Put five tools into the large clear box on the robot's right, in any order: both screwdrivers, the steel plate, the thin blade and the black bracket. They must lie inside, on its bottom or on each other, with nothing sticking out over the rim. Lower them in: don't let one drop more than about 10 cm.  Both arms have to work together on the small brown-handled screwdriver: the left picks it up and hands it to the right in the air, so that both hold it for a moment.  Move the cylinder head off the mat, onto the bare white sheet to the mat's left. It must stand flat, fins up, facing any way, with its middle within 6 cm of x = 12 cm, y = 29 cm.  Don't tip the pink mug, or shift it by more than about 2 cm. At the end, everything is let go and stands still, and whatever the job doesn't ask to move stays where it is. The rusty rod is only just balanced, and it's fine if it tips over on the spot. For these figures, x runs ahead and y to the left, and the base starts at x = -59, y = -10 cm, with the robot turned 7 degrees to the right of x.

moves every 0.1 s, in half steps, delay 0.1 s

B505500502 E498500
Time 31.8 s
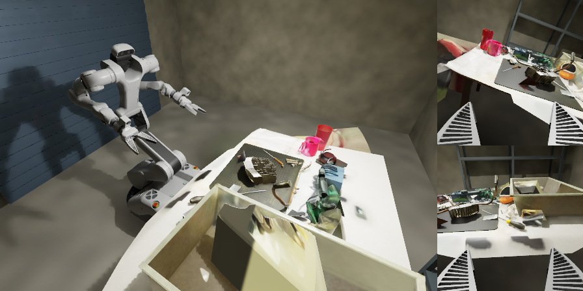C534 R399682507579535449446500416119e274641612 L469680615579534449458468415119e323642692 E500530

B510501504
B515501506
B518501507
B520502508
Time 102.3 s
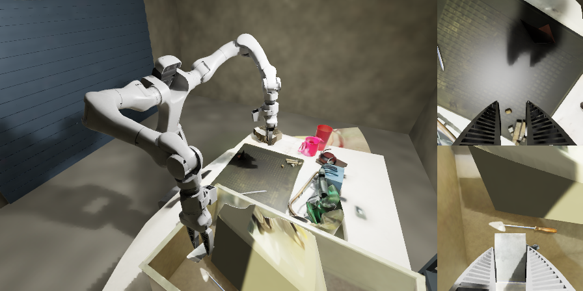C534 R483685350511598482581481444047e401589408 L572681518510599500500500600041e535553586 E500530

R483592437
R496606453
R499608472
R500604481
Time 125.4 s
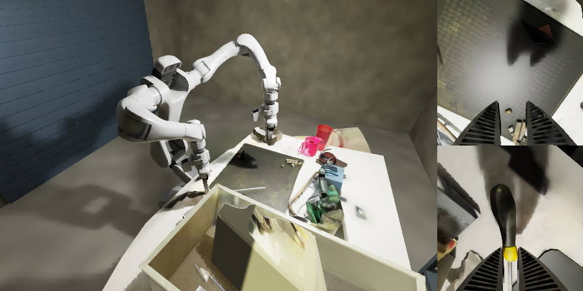C534 R483711455515598490489511599021e423594406 L572681518510599500500500600041e534553586 E500530

R508368509500500486490
R511362510500500486490
R521372491497500485490
R527386475497500485490
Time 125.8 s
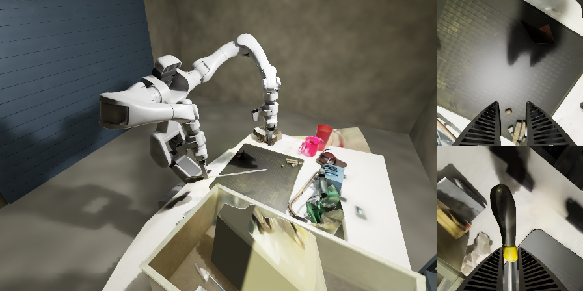C534 R484686457523597491490511599021e412587407 L572681518510599500500500600041e534553586 E500530

R538414445497502485490
R549436421497504488490
R556456399498506489490
R563470383496508491490
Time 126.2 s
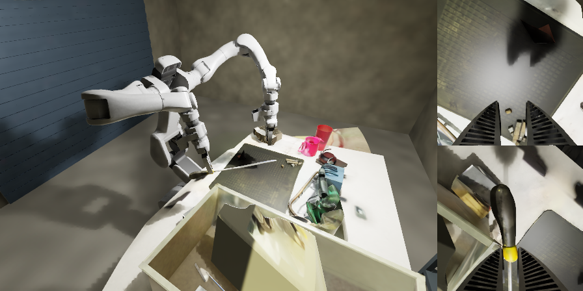C534 R495672440532594488495514599021e404586408 L572681518510599500500500600041e534553586 E500530

R553478380497510492490
R542484380498512494490
R519492378499518498490
R503498376498522501490
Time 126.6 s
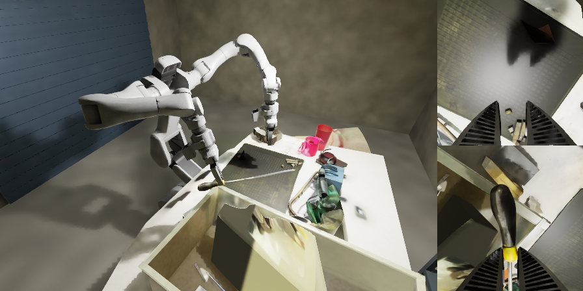C534 R502669418534593484504515599021e402589408 L572681518510599500500500600041e534553586 E500530

R487500373497526502490
R473504370498532504490
R465506368497534507490
R464508366497532507490
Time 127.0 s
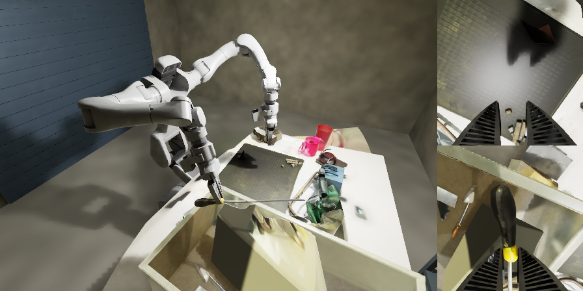C534 R498670392528593476525517595021e402591408 L572681518510599500500500600041e534553586 E500530

R465508368497532507490
R464508371499534506490
R465510372497532507490
R464512374497532507490
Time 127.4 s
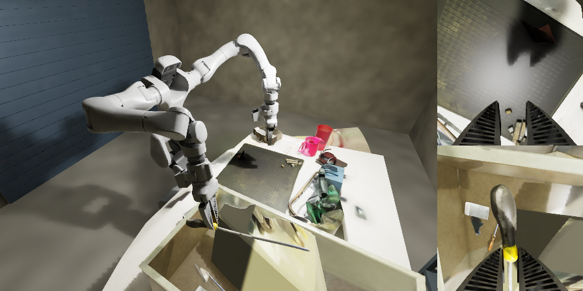C534 R491671364518593469547520586021e406591407 L572681518510599500500500600041e535553586 E500530

R470530391500528507490
R476546408500522507490
R484578439503514508490
R490602459505510508490
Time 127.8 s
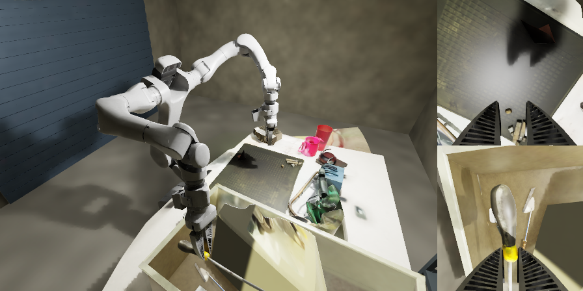C534 R486681345508594467560522577021e415593406 L572681518510599500500500600041e535553586 E500530

R494620476505506508490
R499624484505504508490
R501616490504502507490
R498604489503502505490
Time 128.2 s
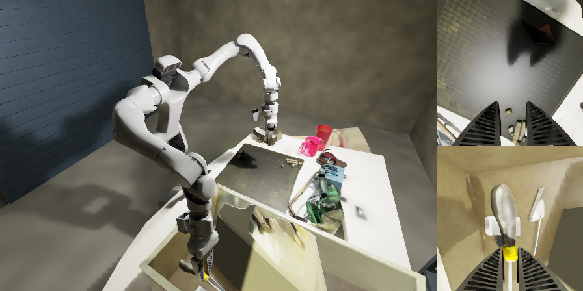C534 R486704340502596471561522576021e423601406 L572681518510599500500500600041e535553586 E500530

R497580495
R500560496
R501538497
R498524497
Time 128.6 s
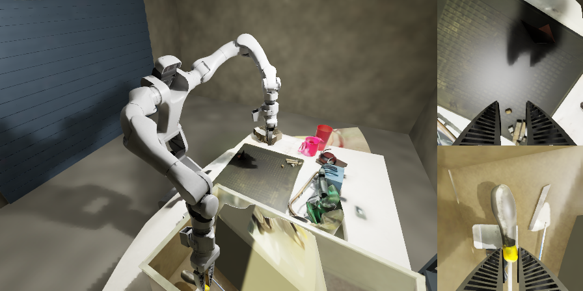C534 R486717339501596472562522576021e428607406 L572681518510599500500500600041e535553586 E500530

R499512498501500502522
R499504498501500502522
R498500501498498501519
R497500502
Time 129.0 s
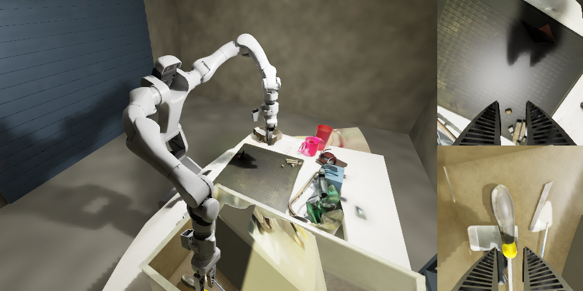C534 R486719339501596472561522576041e430608407 L572681518510599500500500600041e534553586 E500530

hold
hold
hold
hold
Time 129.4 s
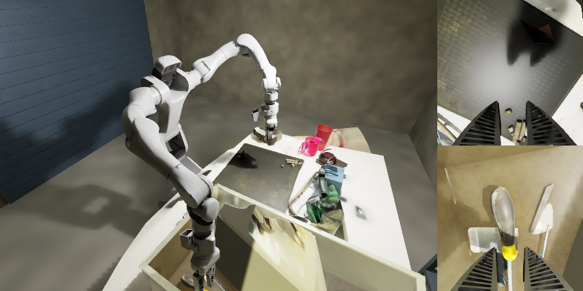C534 R486718339501596471561522576041e429607406 L572681518510599500500500600041e534553586 E500530

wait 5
R499490503
R499478506
R498454516502504499500
R496436524502506499500
R499420527502508499500
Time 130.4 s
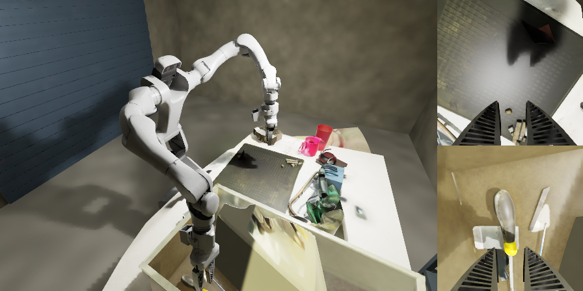C534 R484710341500596471562523575041e426604406 L572681518510599500500500600041e534553586 E500530

R501412531502510499500
R498408530501512497500
R495410529499516498500
R493420526500516500500
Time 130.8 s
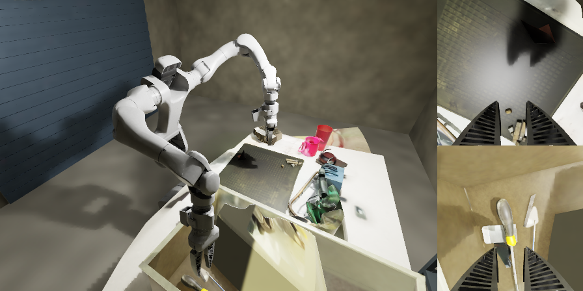C534 R483693348497596471569523568041e421596406 L572681518510599500500500600041e534553586 E500530

R498424523499514498500
R501442516499510498500
R502456511501508497500
R502478506
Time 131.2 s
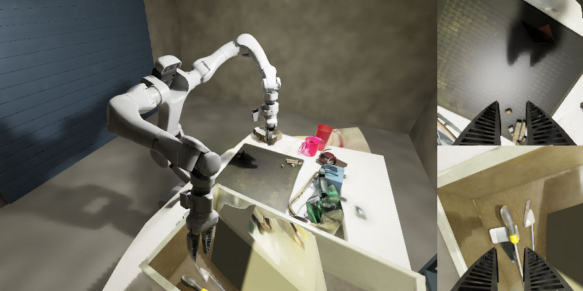C534 R482681351495596472575523563041e419591406 L572681518510599500500500600041e534553586 E500530

R504492502
R502500503
hold
hold
